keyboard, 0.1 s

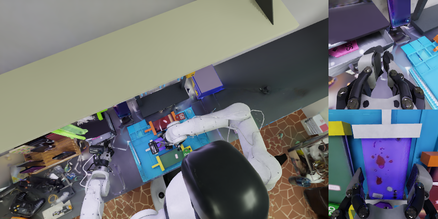R -4 1213 124, -28 95 -12, -41 -1 91, 89. L -316 1095 115, 3 35 94, 100 -1 -3, 0. Camera 1228, 0 96 27, 100 0 0

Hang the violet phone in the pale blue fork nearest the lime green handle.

R> x27 L> a3 w6
